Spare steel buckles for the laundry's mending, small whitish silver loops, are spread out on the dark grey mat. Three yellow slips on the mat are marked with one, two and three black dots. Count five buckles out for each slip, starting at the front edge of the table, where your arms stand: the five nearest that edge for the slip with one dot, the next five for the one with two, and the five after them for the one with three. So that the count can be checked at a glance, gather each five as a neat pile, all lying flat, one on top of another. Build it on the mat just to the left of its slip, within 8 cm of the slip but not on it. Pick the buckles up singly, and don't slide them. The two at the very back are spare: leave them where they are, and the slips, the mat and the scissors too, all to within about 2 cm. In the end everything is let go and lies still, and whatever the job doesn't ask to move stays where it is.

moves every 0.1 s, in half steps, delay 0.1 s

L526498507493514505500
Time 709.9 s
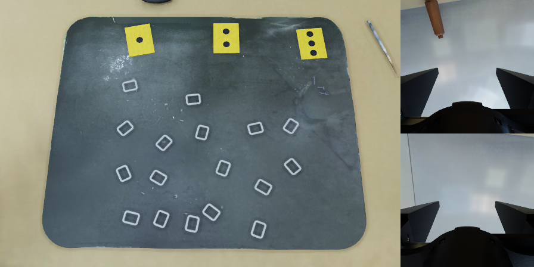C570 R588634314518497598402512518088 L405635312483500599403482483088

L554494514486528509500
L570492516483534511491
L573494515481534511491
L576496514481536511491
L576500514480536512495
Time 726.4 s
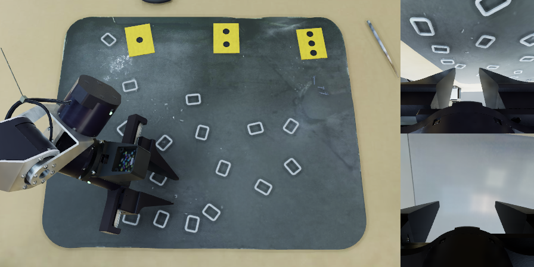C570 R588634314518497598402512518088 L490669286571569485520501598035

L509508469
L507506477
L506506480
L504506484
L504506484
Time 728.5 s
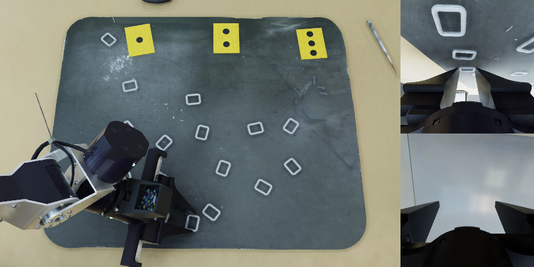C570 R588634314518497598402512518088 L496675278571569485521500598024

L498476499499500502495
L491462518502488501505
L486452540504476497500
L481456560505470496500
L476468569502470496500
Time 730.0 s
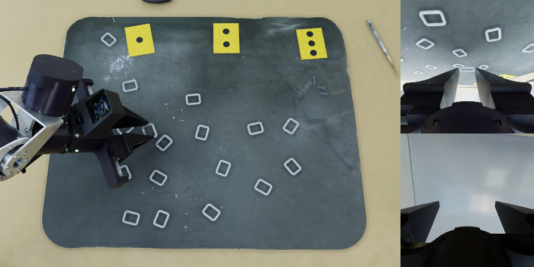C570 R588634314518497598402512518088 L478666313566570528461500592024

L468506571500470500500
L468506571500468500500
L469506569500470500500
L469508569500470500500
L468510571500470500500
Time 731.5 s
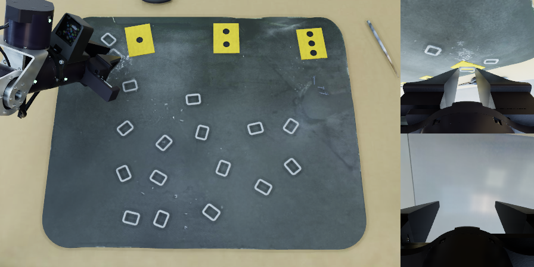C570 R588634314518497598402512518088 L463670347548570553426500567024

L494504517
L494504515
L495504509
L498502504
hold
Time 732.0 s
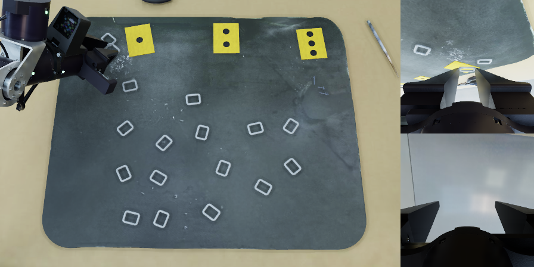C570 R588634314518497598402512518088 L461670350548570553426500567024

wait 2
L493504523
L484508544
L481514546
L484518535
L493520519497500501507
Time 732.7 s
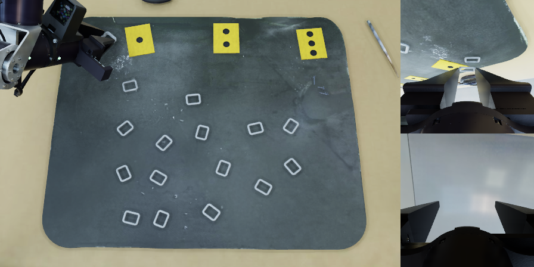C570 R588634314518497598402512518088 L459672357549569553426500568024

L495518509
L499510502500502500514
L499502502500502500512
L501498503502500501507
L501496503
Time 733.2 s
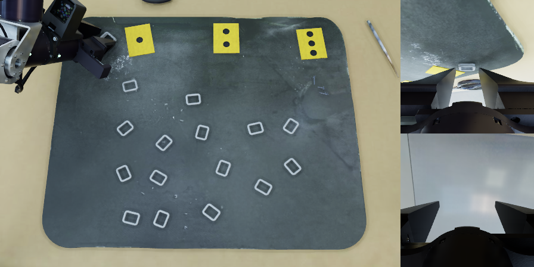C570 R588634314518497598402512518088 L458674358549570552427500568035

L500484500
L500472500
L507458481501514498500
L514452460503528499500
L516460443503532499500
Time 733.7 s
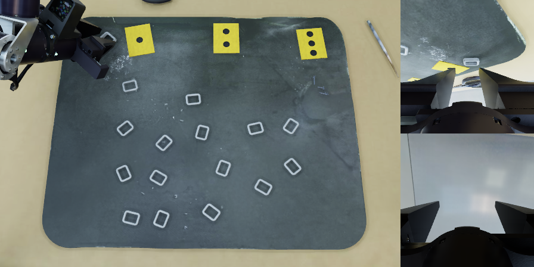C570 R588634314518497598402512518088 L459670355552571548432501573035

L516470438504530497500
L516484430501530498505
L518492426498532499505
L517494428500532500500
L520496427500532500500
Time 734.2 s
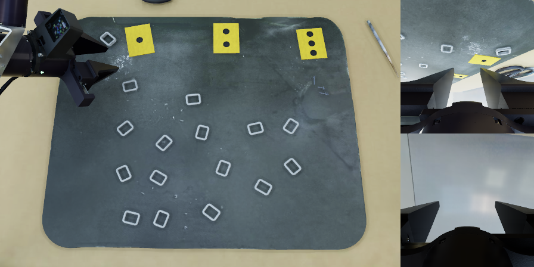C570 R588634314518497598402512518088 L464665339565570531458499591040

L521498425500532500500
L521498425500534500500
L520500427498534499500
L520502427498532499500
L520504427500532500500
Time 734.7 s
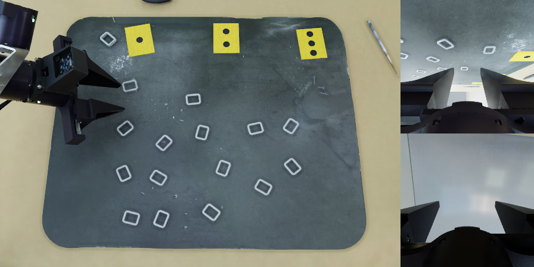C570 R588634314518497598402512518088 L469665322571570511485500599040

L521504425500534500500
L521504425497534501500
L521506425497534501500
L521506425500534500500
L521508425500534500500
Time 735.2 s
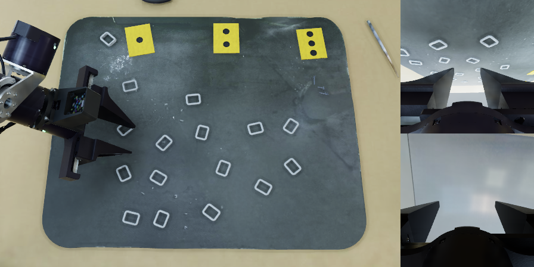C570 R588634314518497598402512518088 L473667305571570490515499599040

L521508425498534499500
L519510429498532499500
L510508454497520501500
L508508459497508501500
L508508462
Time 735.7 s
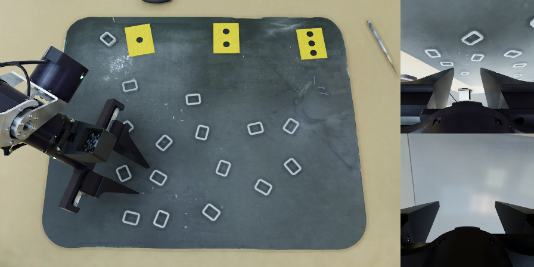C570 R588634314518497598402512518088 L477669292567570475534500594040

L509508460
L508504468
L505504473
L504504479
L504504484
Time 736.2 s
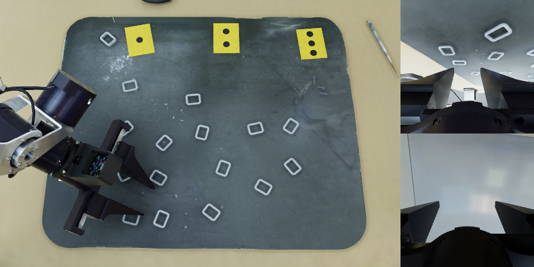C570 R588634314518497598402512518088 L479670285567569474535501594040

L503504486
L502504483
L502504483
L501502489
L500502496
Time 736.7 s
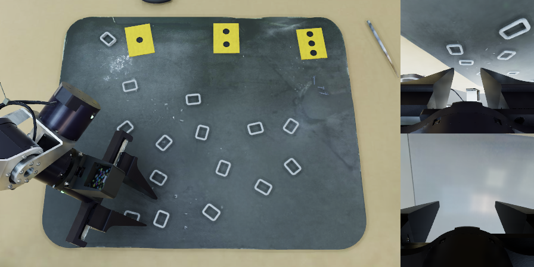C570 R588634314518497598402512518088 L480671281567569474536501593040

hold
hold
hold
L511514497
L524524492
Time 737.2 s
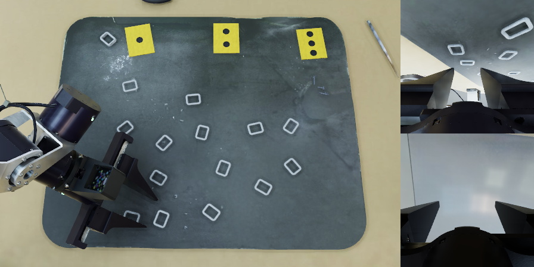C570 R588634314518497598402512518088 L481671281568569474535500594040

L519528489
L507528490
L500518496498502504478
L499510497498500504478
L498504499499500502488
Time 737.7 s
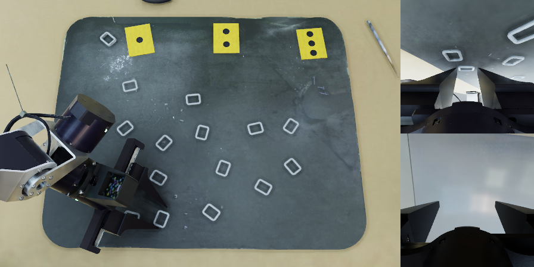C570 R588634314518497598402512518088 L484675280567569474536500593024

L500500500500500500494
L500488500500500500494
L500474500500500500494
L494460520500486500504
L491448543504470497500
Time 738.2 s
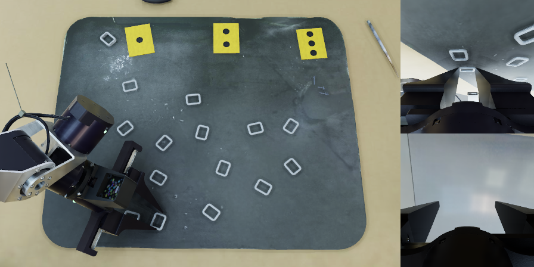C570 R588634314518497598402512518088 L482673279566570474533503594024

L485456564505462498500
L481466571505462498500
L478478574503462499500
L479484575504462497500
L479488577504462497500
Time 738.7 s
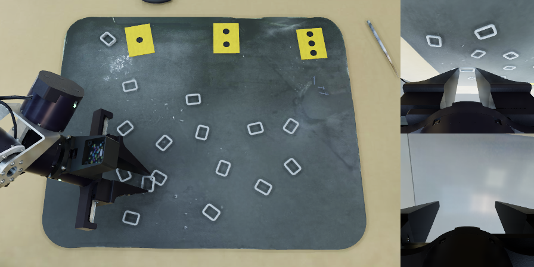C570 R588634314518497598402512518088 L479667293571571496504502600024

L477490576504462497500
L477494576503462499500
L477496576503462499500
L477500576500462500500
L478504574500462500500
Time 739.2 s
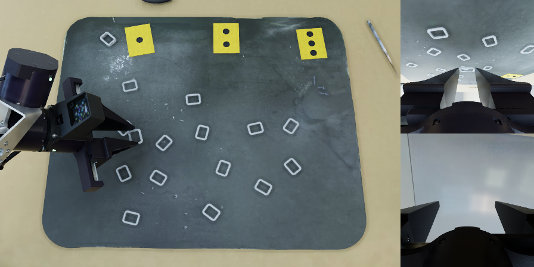C570 R588634314518497598402512518088 L473665313568570522468501595024

L478504574500464500500
L476506573500464500500
L475508575500462500500
L478508574502462501500
L479510572502464501500
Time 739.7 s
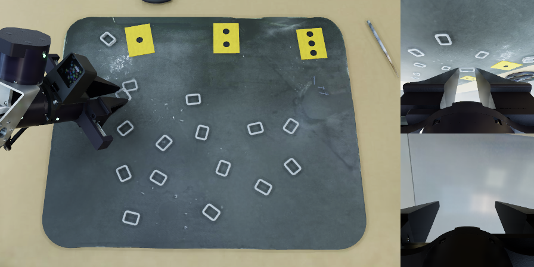C570 R588634314518497598402512518088 L467666328558570541441501581024

L480510569500466500500
L485508546500478500500
L488508537500492500500
L488508537
L487508538
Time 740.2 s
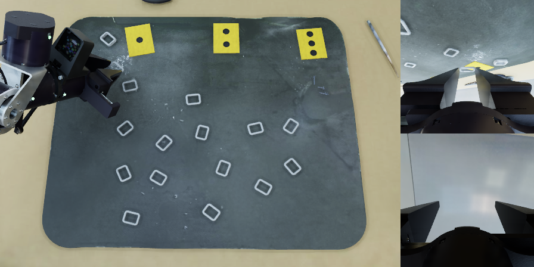C570 R588634314518497598402512518088 L463668342548570553427500568024

L491506531
L493506526
L495504522
L495504518
L495504518
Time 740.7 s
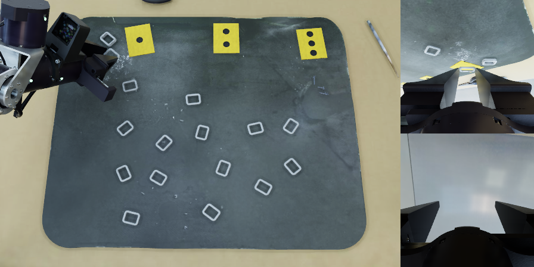C570 R588634314518497598402512518088 L461669347548570553426500568024

L495504518
L496504516
L497502510
L498500504
hold
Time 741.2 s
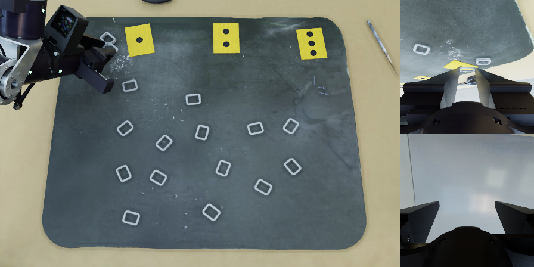C570 R588634314518497598402512518088 L461670350548570553426500567024

hold
hold
L494504524
L488506545
L485514546
L489520535
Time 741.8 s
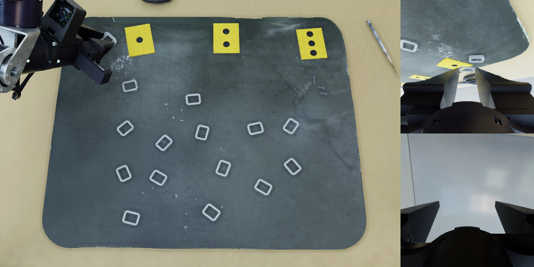C570 R588634314518497598402512518088 L459670355549569553427499568024

L495520518498500499507
L497518510
L498510504500500500514
L499502502500500500512
L501498503500500500507
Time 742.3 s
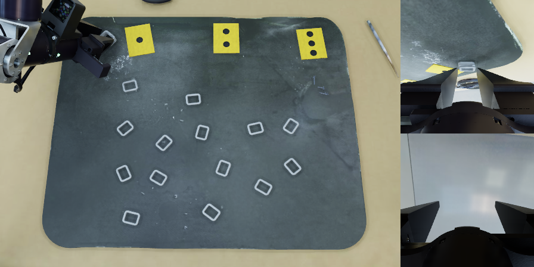C570 R588634314518497598402512518088 L458673358548570552426500568035

L499496502
L499484502
L500472500
L505460478503496499500
L509454455505490498500
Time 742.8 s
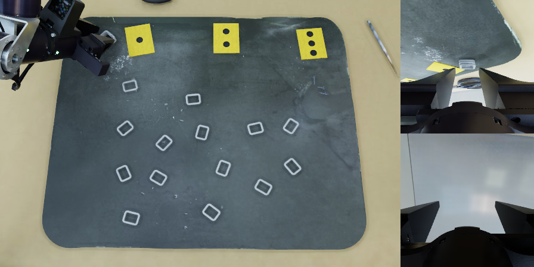C570 R588634314518497598402512518088 L458669358548570553426501567035

L512464434503486499500
L515478422502488501500
L515484422503488499505
L516486421503488499505
L513490421504490500500
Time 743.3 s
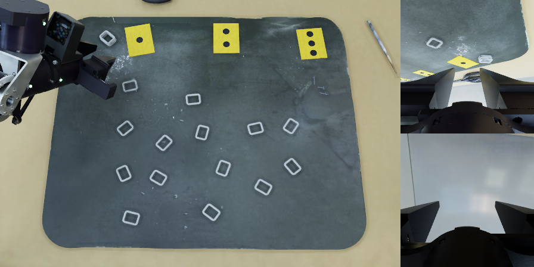C570 R588634314518497598402512518088 L460665341540570558417501556039

L516492421504490500500
L515496422503488499500
L516496421503490499500
L514498420503490499500
L515500418500490500500
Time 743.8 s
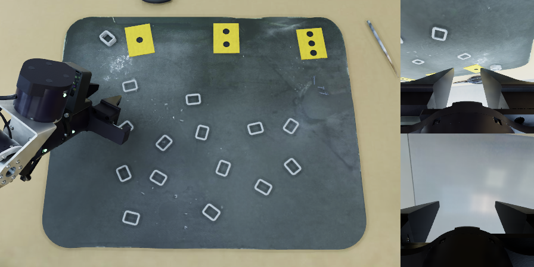C570 R588634314518497598402512518088 L463665324533569564411500545040

L515502418500490500500
L516502421503492499500
L516506421502492501500
L514508420500492500500
L516508421502492501500
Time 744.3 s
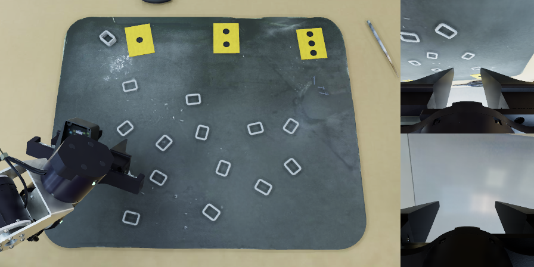C570 R588634314518497598402512518088 L466666305525569568406501534040

L513508421501492503500
L516510421501494503500
L515510427501494503500
L514506451
L511508461
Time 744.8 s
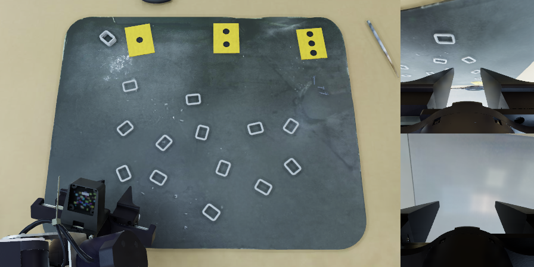C570 R588634314518497598402512518088 L468669288519570569403500526040

L508508463
L508508463
L507506470
L506504476
L505504482
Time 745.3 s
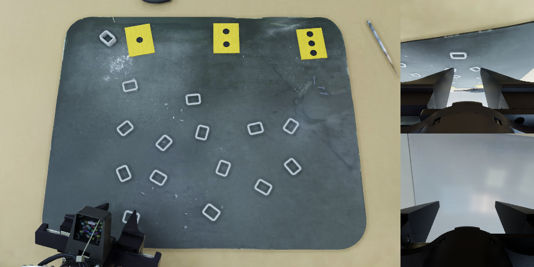C570 R588634314518497598402512518088 L469670281518570569403500525040

L504502484
L503502486
L503502486
L503502486
L503500490
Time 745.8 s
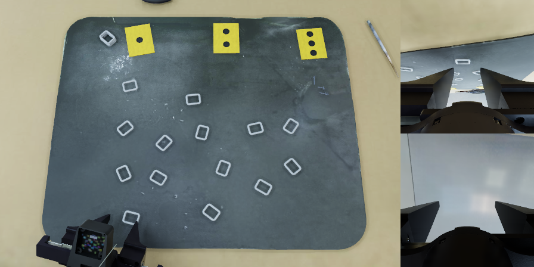C570 R588634314518497598402512518088 L470671277518570569403500526040

L502500496
hold
hold
hold
L505510516
L510522532
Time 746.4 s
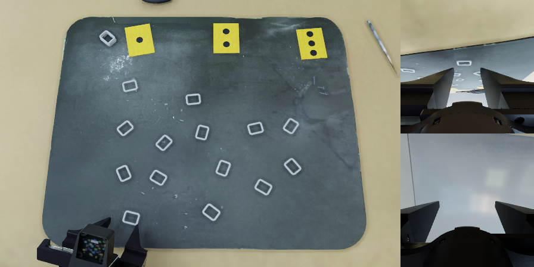C570 R588634314518497598402512518088 L472671277520569569404500527040

L505526530
L494526517
L495516506498498504478
L495508502498498504478
L498504499499500502488
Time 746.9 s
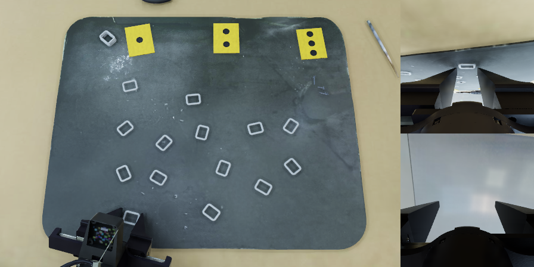C570 R588634314518497598402512518088 L472675282519569570403500526024

L498502499499500502495
L498488499500500500495
L498476499500500500495
L498460517498506499505
L500448534498512495500
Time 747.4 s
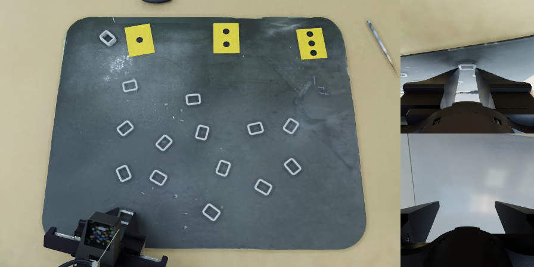C570 R588634314518497598402512518088 L471672282518570570404496529024

L494454555499510493500
L492464563500510491500
L484478570499510493500
L483484572499510493500
L480488573501508494500
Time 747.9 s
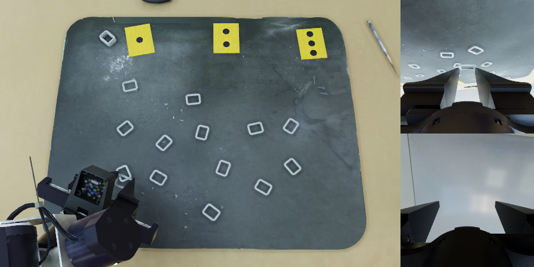C570 R588634314518497598402512518088 L471665295528570566409498541024

L480490573500508496500
L480494573499508497500
L481496576501510498500
L481500576501510498500
L479504575499508497500
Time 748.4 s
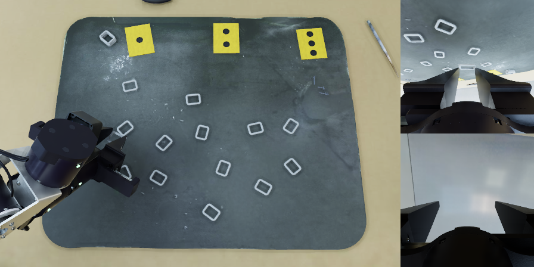C570 R588634314518497598402512518088 L467664311537570561415499553023

L482504574501510498500
L482506574500510500500
L482508574498510499500
L483508577498510499500
L483510577500512500500
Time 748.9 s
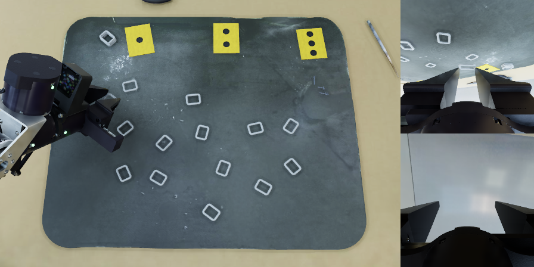C570 R588634314518497598402512518088 L464665328545570556422500563023

L486512571500512500500
L489510548
L491510540
L494508538
L493506539
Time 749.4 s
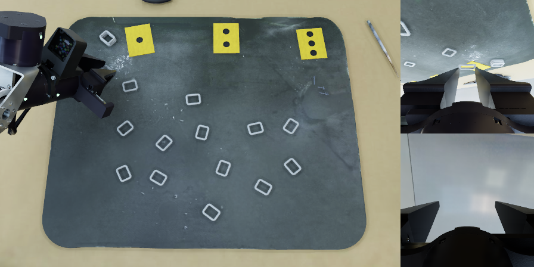C570 R588634314518497598402512518088 L461667341549570552427500568023

L494506533
L495504527
L496504521
L498502517
L498502517
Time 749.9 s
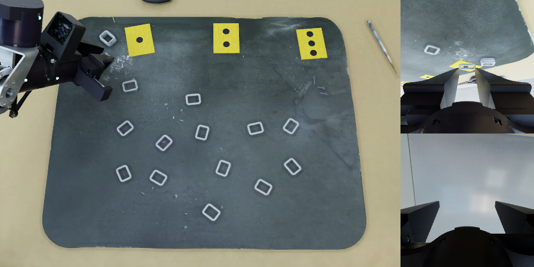C570 R588634314518497598402512518088 L460668347549570553426500568023

L498502517
L498502517
L499502511
L500500504
hold
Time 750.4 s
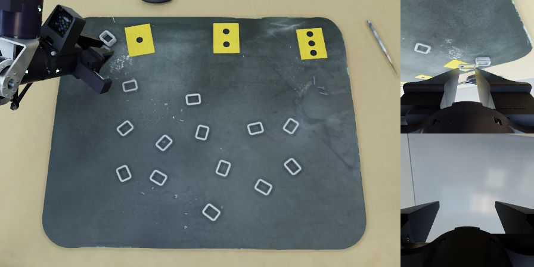C570 R588634314518497598402512518088 L460669350549570553426500567023

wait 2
L499502529
L497504555
L496512556
L496518543
L498522521497500501507
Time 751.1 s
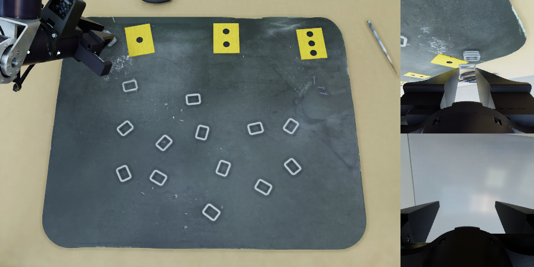C570 R588634314518497598402512518088 L460670359549569553427500568023

L499520511
L501510503500500500514
L501502503500500500512
L500498500500500500507
L500496500
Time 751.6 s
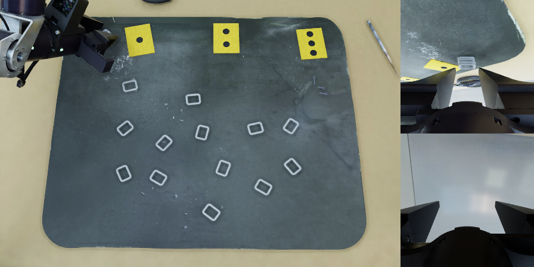C570 R588634314518497598402512518088 L459672360549570552426501568035

L500484500
L500470500
L513460480
L526456459
L535466441504498500500
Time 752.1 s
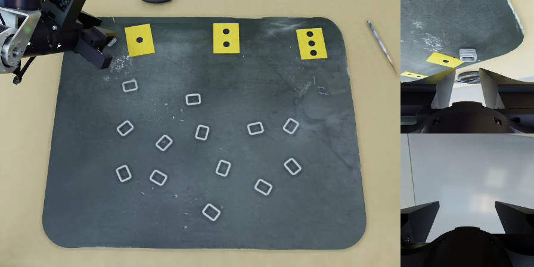C570 R588634314518497598402512518088 L461666358549569553426501567035

L537482429
L536490426502498501500
L537490429
L538492427503500499505
L538494427503500499505
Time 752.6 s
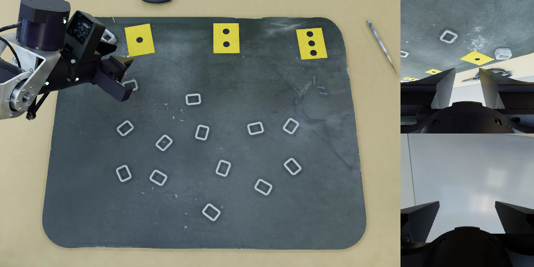C570 R588634314518497598402512518088 L470665341547570554424500565037

L537496429503498499500
L537496429
L537498429
L537498429503500499500
L537500429501498498500
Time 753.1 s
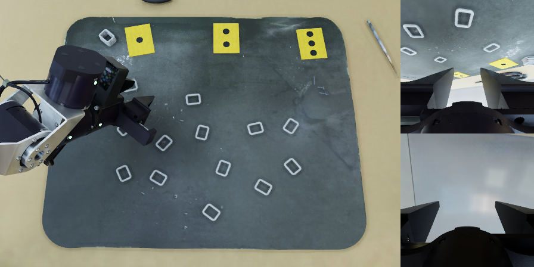C570 R588634314518497598402512518088 L477665327545570555423500564040

L538500427
L536502426502500501500
L536504426
L536506426
L535508428500500500500
